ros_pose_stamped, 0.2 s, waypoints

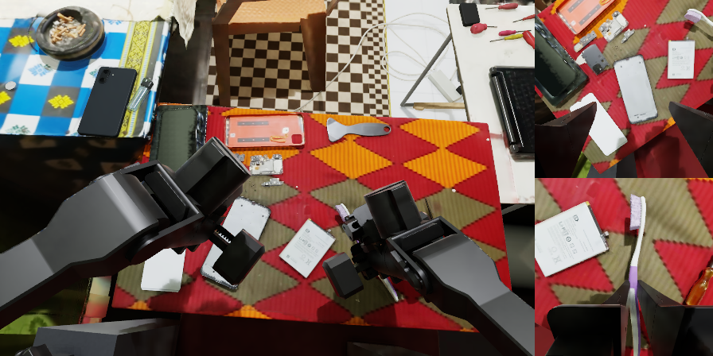R 245 -179 31, 21 12 -97, 53 -85 1, 7. L 249 77 137, 23 -15 -96, -57 -82 0, 86. Camera 133 -14 677, 34 3 -94, 8 -100 0
right_pose: {position: {x: 0.2449, y: -0.1786, z: 0.0306}, orientation: {x: -0.954, y: -0.273, z: -0.119, w: 0.031}}
right_gripper: {position: 0.0066}
left_pose: {position: {x: 0.2490, y: 0.0769, z: 0.1368}, orientation: {x: 0.946, y: -0.293, z: 0.133, w: 0.040}}
left_gripper: {position: 0.0858}

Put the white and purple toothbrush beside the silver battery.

right_pose: {position: {x: 0.2450, y: -0.1786, z: 0.0222}, orientation: {x: -0.954, y: -0.274, z: -0.119, w: 0.035}}
right_gripper: {position: 0.0000}
left_pose: {position: {x: 0.2490, y: 0.0769, z: 0.1369}, orientation: {x: 0.946, y: -0.293, z: 0.134, w: 0.040}}
left_gripper: {position: 0.0860}
